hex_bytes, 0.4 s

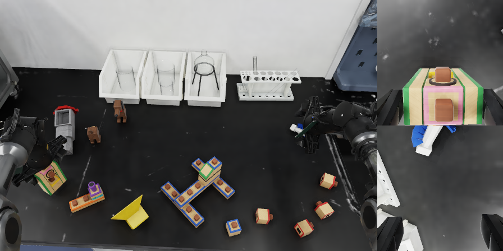R 337 639 535, -17 82 54, -11 53 -84, 65. L -399 659 397, -24 96 13, 51 1 86, 63. Camera 766, 0 76 65, 100 0 0

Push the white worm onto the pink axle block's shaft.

85D7DF84080F8038FB59E800800800800800800C65
